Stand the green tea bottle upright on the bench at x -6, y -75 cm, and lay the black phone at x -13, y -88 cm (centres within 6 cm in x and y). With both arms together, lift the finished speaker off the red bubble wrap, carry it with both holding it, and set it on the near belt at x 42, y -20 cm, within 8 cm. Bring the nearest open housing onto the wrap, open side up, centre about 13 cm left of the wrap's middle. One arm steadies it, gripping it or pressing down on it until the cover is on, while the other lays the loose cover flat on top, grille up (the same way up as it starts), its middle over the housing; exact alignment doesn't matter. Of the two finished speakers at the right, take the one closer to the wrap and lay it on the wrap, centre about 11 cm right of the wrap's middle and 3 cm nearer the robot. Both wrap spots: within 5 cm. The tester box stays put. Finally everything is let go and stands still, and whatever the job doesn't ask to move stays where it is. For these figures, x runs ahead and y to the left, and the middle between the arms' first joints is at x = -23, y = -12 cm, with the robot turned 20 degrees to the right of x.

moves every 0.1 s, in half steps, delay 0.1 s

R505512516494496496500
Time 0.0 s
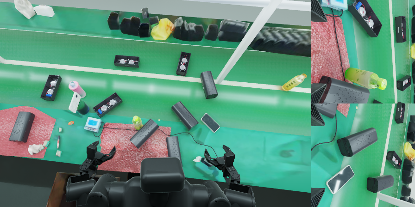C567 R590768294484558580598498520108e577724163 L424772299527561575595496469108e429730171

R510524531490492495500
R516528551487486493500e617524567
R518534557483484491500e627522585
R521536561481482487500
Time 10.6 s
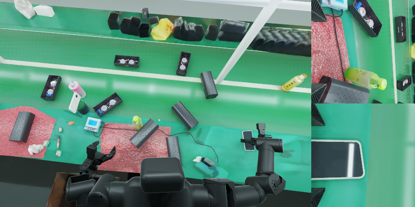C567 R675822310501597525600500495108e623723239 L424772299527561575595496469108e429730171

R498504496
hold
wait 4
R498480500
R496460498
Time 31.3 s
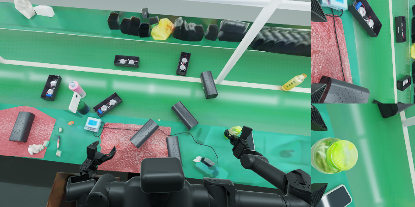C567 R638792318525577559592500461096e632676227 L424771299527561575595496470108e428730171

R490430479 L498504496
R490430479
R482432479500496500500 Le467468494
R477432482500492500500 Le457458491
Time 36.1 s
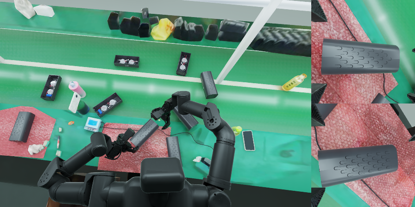C567 R497792333465588468433500574107e571689301 L461791305529589534576500435108e380725241

R482502503502492500500 L510506503
R486502505500492500500 L508506501498500502500e504498522
R486502503500492500500e494528500 L506506500496502502500e500492522
R488500505e498526498 L504506500
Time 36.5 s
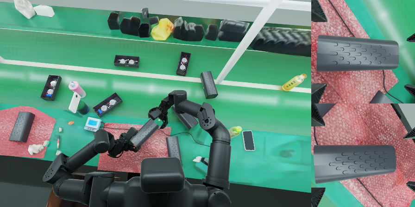C567 R494793334468589467428500569107e567692302 L464792305529590532574500433108e383728246

R486498503500498502500 L502506500498500502500
R490500507500496500500 L506508498496502502500
R490500505 L504506498e501494518
R494500502 Le495488512
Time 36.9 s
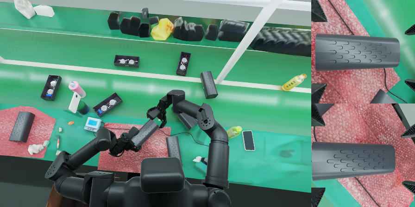C567 R492793334468588465427500568107e566695301 L465792305528591530573500432108e383728248

Re504510498 L496504498
Re506510498 L496504496
L496502498
L496502498
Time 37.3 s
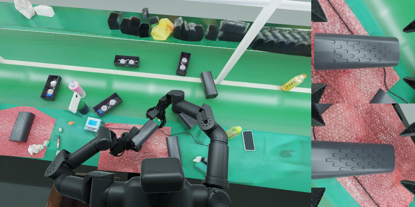C567 R491793334468588465427500568107e566696301 L465792305528591530573500432108e383727250

L498502498
L498502498
hold
hold
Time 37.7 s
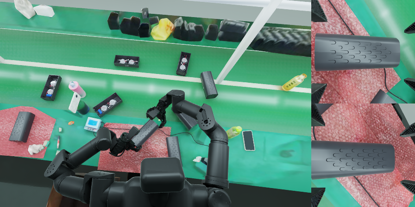C567 R491793334468588466427500568107e566696301 L465793305528591530574500432108e383727249

hold
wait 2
R500520500500498500500 L502518502
R498536500 L506536506
R494556494 L512554505
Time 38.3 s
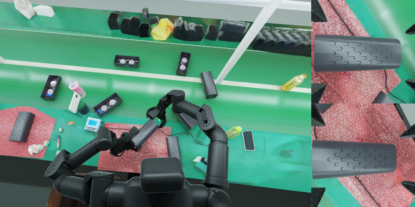C567 R492795335468588466426500568107e565698301 L465795306527591531574501432108e384728249

R493564492 L512562505
R493568488e477564486 L512564503
R491566489e475566484 L510564501
R485550489 L508552501
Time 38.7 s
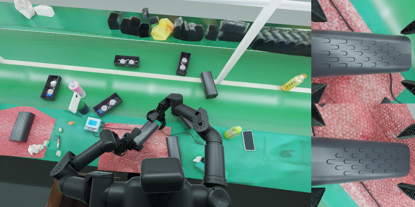C567 R491808334469589466426500567107e561708299 L467809308527591531574501432108e387734248

R487538491 L508538497
R494518496500498500466 L506518500498498500465
R496506498500498500466 L504506498498498500465
R496500500500500500470 L502500502500500500470e498496506
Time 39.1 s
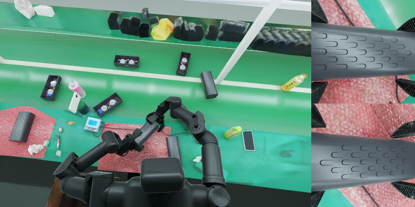C567 R490813333469588465426500567092e558714298 L467813308527592530574500433092e389736247

R498500498500500500482 L502498502500500500482e496494506
R498500498500500500481 L502498500500500500482
R498500498500500502481 L502498502502502500482
hold
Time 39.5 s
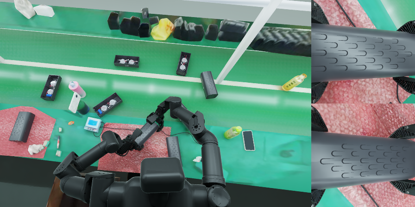C567 R490813333469588465426500567092e558714298 L467814308527592530574500433093e388735248

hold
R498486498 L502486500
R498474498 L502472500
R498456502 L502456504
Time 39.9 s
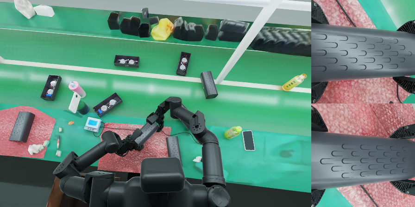C567 R490811332469588465426500567092e560712298 L467812307527592529574500433093e388735248

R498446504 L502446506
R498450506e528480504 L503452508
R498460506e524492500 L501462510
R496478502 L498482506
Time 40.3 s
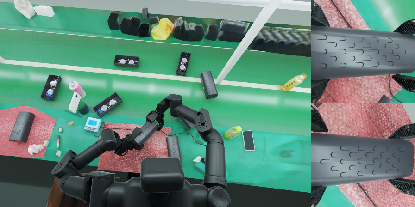C567 R490803332469588465426500567086e564707299 L468803307528591529574499432086e387733250

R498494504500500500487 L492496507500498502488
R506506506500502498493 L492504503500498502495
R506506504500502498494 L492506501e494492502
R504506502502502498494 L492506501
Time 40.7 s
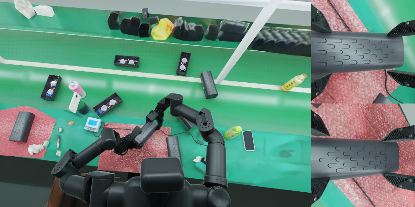C567 R489801332468588465425500567079e565707299 L469801308528591530574499433078e387733250

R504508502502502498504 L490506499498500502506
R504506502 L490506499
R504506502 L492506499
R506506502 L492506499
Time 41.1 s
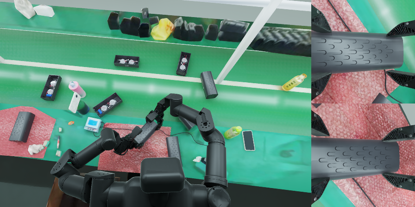C567 R489801332468588465426500567079e565707299 L469801308528591530574499433078e387732251

R506506502 L492504499
R506506502 L492504499
R506506502 L492506499
R506506502 L492506499
R506506502500500500529 L492504499500500502530
R506506502500500500529 L492504499500500502530
R504504504500500498524 L498502498500500502525
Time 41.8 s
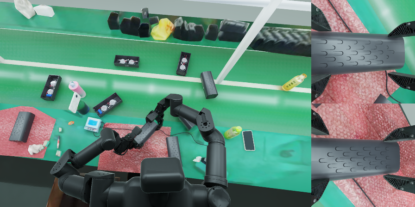C567 R489802332468588465426500567097e565707299 L467802308527591530574500433098e387732250

R502500504500500500510 L504500500500500500510
L506498502
L502498502
hold
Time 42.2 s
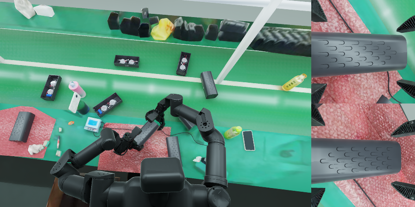C567 R490802332469588465426500567108e564708299 L467802308527592530574500433108e387732250

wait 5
R500516500500498500500 L504514500500498500500
R500532502500494500500 L506530498500494500500
R498546498 L507548491
R496554498 L503554492
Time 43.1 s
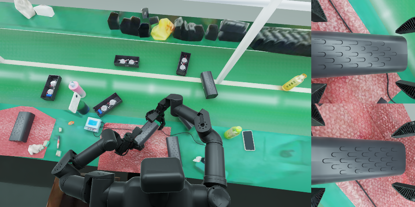C567 R490807333469588465424499565108e561712298 L468807309526591532576501435108e388734249

R498546496 L503546492
R498536494 L501536492
R498518498500498498465 L502520494498498500465
R498508498500498498465 L500508496498498500465
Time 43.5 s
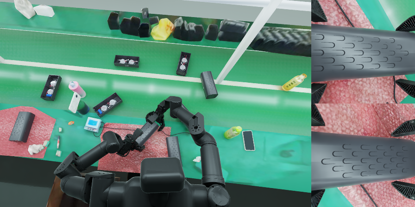C567 R490814333470588464424500565104e556717296 L468814308526591531576501435105e389736248

R496500498500500500470e502506498 L502502498500500498470
R498500498500500500482e506506498 L500502498500500498482
R498500496500500502481 L500502496498500500482
R498500498500500500481 L500502496498500500482
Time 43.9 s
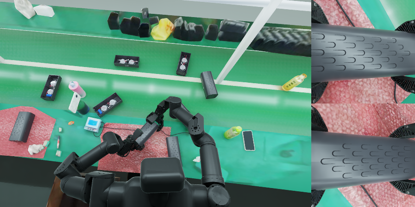C567 R490814333470589464424500565092e555718296 L468814308526591532576501435093e389736248

hold
hold
hold
hold
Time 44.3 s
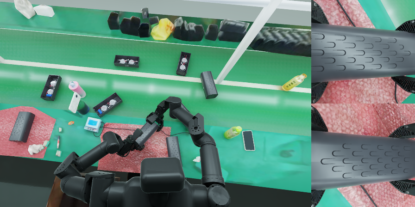C567 R490814333470589464424500565092e556718296 L468814308526591531576500435092e389736248

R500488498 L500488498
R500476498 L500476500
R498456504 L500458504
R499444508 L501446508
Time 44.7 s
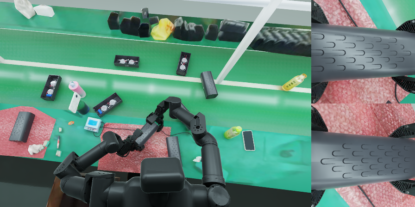C567 R490811332471588464424501564092e559715297 L468811306526592529576499436092e388735248

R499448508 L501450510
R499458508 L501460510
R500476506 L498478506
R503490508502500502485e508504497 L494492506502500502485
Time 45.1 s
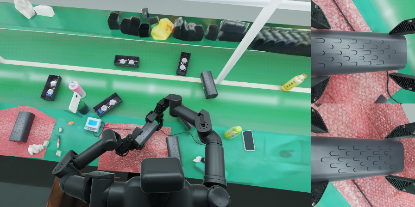C567 R489802332470588464423500564083e563711298 L470802308527591531576499435081e388734250

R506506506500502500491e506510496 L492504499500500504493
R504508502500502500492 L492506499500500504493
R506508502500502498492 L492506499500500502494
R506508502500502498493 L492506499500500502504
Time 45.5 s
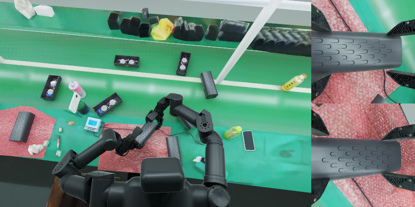C567 R489802333469588464423499564081e563711298 L470802308527591531576499436080e388734250

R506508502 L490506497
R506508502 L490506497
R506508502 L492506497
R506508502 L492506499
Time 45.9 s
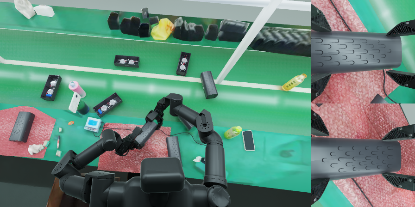C567 R489801333469588464423499564081e563711298 L470802308528591532577499436080e388734250

R506508502 L492506499
R506508502 L492506497
R506508502 L492506497
R506508502502500498527 L492506499498500504528
R506508502502500498527 L492506499498500504528
R504504500500500498523 L494502500500502502524
R502500502500502500510 L500498500502502500510
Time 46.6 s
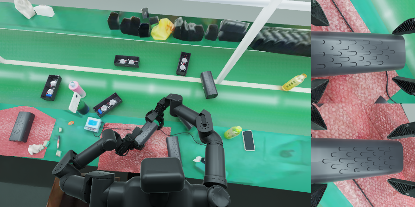C567 R490803333470588464423500564105e563711298 L469803308526591531576500436106e388734250

hold
hold
hold
hold
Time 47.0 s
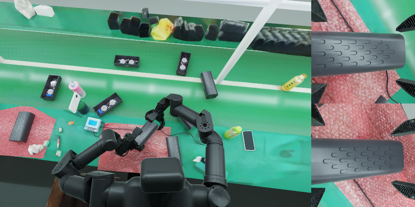C567 R490803333470588464424500565108e562712298 L468803307526591531576500435108e388734249

R498514498500496500500 L500514498500496500500
R494528496500492500500 L501528492500492500500
R492536495500492498500 L501536488498494500500
R494532494 L501534488
R498526496 L502526494
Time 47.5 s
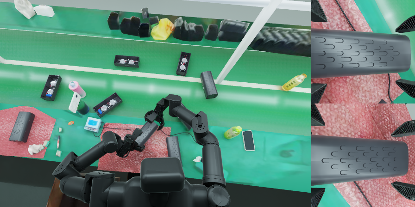C567 R489808333471589463421500561108e558715297 L468808307525591532579501438108e388735247

R500522498 L502522494498498500500
R498518498 L502518496
R498514496 L502516496
R498512496 L502514496
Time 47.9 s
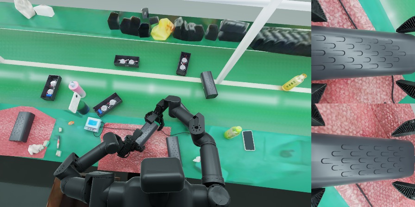C567 R489811332472589463421500562108e555718296 L468811307524591532579500439108e389736247

R498512498e483520489 L502512496
R498512498e481520489 L500512496
R490510497 L500514498
R494506496 L500510498
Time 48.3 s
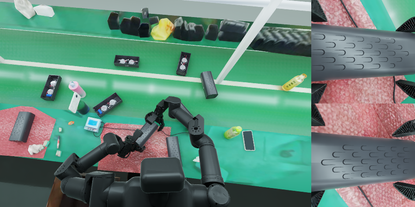C567 R489814333472589463421500561108e553720295 L468813307525591532579500439108e389737246

R496502496500498500460 L502504496500500500460
R498500498500498500460 L502502496500500500460
R500500500500500500463 L502502498500500500463
R498500498500500500475 L500502498500500500476
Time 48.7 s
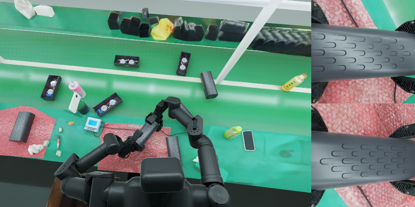C567 R489814332472589463421500561092e552721295 L468814306524591532579500439092e389737246

R498500498500500500475 L500502498500500500475
R498500498500500500475 L500502498500500500475
hold
hold
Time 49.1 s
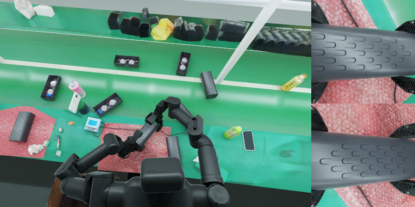C567 R489814332472589463421500561092e552721295 L468814306524591532579500439093e389737246

hold
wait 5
R500496500 L500498498
R500492500 L500494498
R500488500 L500490500
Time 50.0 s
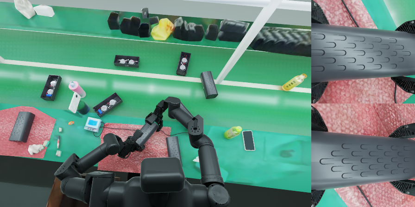C567 R489814332472589463421500561092e553720295 L469814306524592532579500439093e389737246

R498486502 L500486502
R498484506 L500486504
R498484506 L500486504
R500488504 L500488504
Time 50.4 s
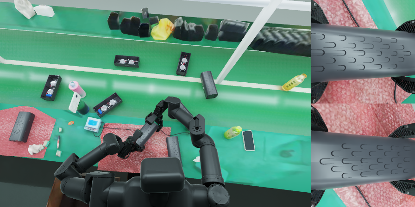C567 R489812332472589463421501561092e555719295 L468812305524592532579500439093e389736246

R500492504 L500492504
R500494504e496504498 L500496504
R498496506e496506498 L500496504
R498496504 L500496504
